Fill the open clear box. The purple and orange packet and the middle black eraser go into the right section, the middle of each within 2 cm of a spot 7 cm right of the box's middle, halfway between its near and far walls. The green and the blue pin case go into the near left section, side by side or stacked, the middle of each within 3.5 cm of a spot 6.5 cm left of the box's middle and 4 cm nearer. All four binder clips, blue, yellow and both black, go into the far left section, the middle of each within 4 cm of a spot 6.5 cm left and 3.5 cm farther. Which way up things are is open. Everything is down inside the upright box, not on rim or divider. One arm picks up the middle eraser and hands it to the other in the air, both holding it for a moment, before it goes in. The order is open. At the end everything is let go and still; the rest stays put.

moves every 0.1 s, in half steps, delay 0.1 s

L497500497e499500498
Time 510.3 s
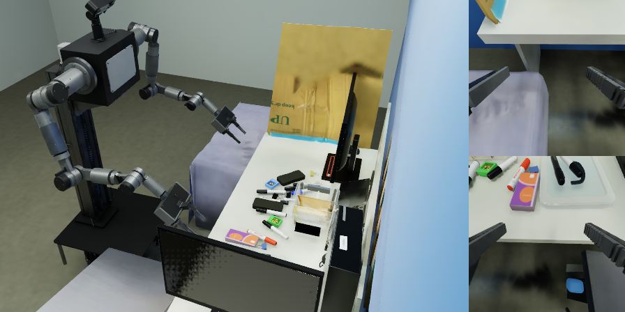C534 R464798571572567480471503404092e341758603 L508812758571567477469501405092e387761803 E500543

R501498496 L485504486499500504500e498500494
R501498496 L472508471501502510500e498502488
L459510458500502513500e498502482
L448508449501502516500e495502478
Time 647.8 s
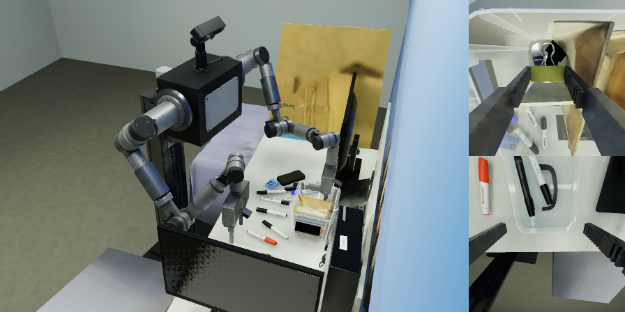C534 R499776540501600499466500406091e455749529 L593803613499600500468500405037e552739665 E500543

L499508503
hold
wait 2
L500500500500500500514
hold
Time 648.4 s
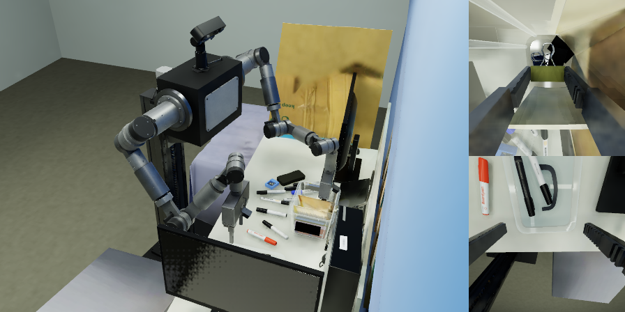C534 R499776540501600499466500406091e455749529 L593807613499600501467500405038e551741667 E500543

hold
L500500500500500500491
L500500500500500500490
L500498500500500500495
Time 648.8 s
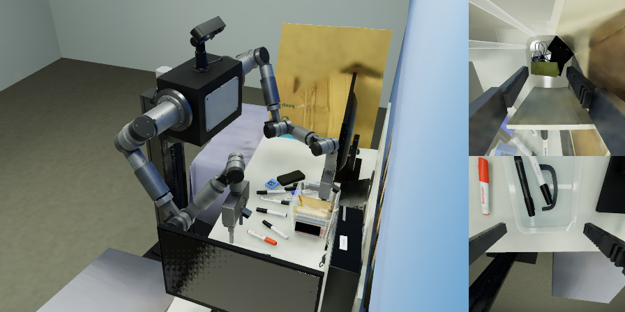C534 R499776540501600499466500406091e455749529 L593807613499600501467500405044e551741666 E500543

hold
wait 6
L503468498e503492493
L508400497e515474479
L506352501e523462469
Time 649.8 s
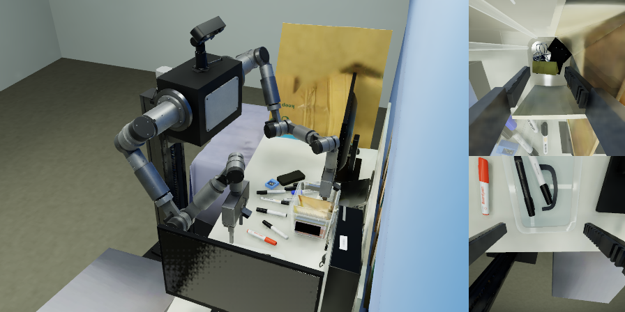C534 R499776540501600499466500406091e455749529 L593801613500600501468500405042e552740665 E500543

L502380503e518468477
L501450502e508486490
L500490500
hold
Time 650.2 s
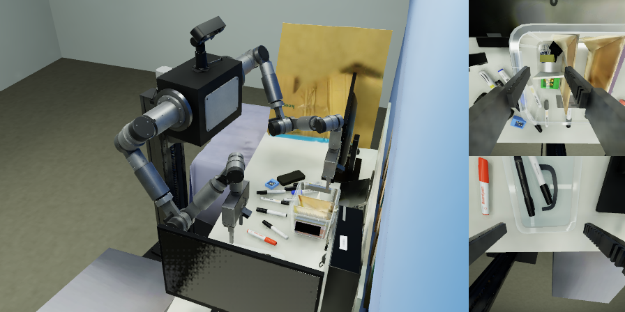C534 R499776540501600499466500406091e455749529 L594782613500600500467500405042e555734661 E500543

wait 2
L499498498499502498500e501502502
L494490499499508498500e503504508
L487480501496518498500e506506513
L479472501492528495500e508512521
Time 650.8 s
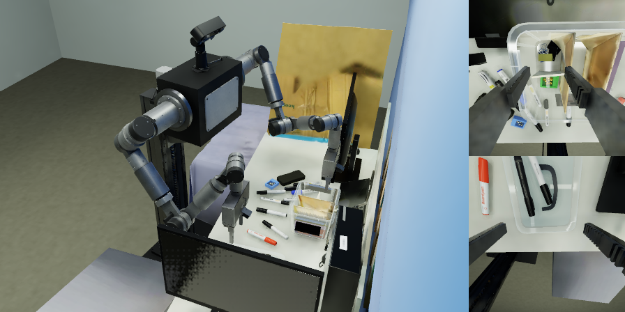C534 R499776540501600499466500406091e455749529 L593780613501600499463499407042e556735662 E500543

L467470504494536494500e512514528
L454468510494546494500e515514531
L441470518495554496500e513516536
L428474528499560494500e514516538
